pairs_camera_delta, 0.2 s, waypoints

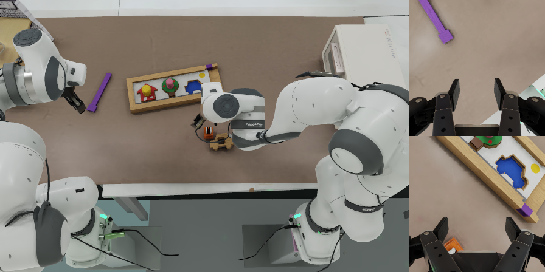R -6 -90 1277, -21 -2 98, 60 -79 11, 83. L -428 -101 1138, 0 41 91, 70 65 -30, 49. Camera 1200, 0 -42 -91

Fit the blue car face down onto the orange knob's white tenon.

R: position x=+36 y=+29 z=-15 rotation rx=-5.4 ry=-4.8 rz=-13.2 grip=+1 | L: position x=+0 y=+0 z=+0
